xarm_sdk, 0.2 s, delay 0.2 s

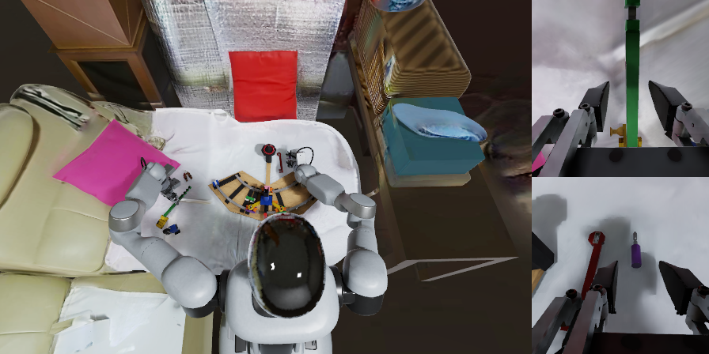R 752 -122 64, 73 13 -67, 18 -98 0, 43. L 498 507 63, -4 -3 -100, -54 -84 5, 43. Camera -80 34 1396, 47 -1 -88, -2 -100 -1
right.set_servo_cartesian([752.3, -122.2, 64.5, 179.8, -47.9, 10.3])
right.set_gripper_position(371)
left.set_servo_cartesian([498.0, 507.1, 62.7, 177.4, 1.2, -33.0])
left.set_gripper_position(374)

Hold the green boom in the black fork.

right.set_servo_cartesian([752.6, -122.4, 65.0, 179.8, -48.0, 10.2])
right.set_gripper_position(380)
left.set_servo_cartesian([498.6, 529.3, 57.4, 178.0, 4.1, -32.0])
left.set_gripper_position(381)
